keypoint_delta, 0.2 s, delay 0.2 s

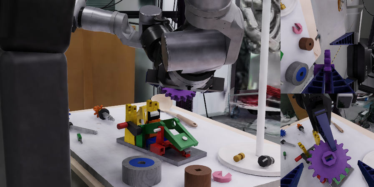R 95 185 944, -3 35 94, 99 12 -1, 103. L 104 184 986, 32 43 -85, 11 -90 -42, 11. Camera 385, 0 21 98, 100 0 0

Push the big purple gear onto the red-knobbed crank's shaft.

R499495485494500499503502499 L500500500499510505501490495
